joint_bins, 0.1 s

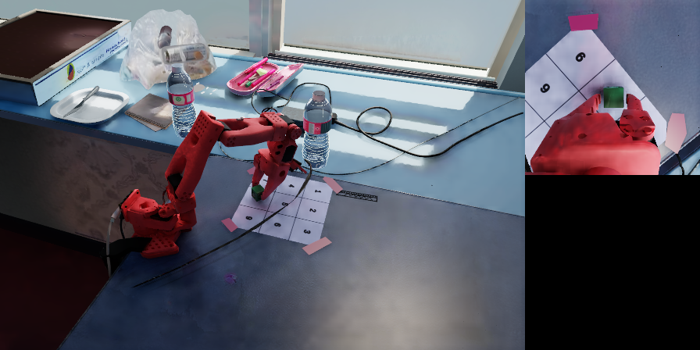R joints -49 35 -20 94 93, 126 154 19, -21 -25 -94, -76 65 0, 28. Camera 288 -372 529, -22 73 -65, 95 30 1

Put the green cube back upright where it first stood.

129 125 131 126 128 17
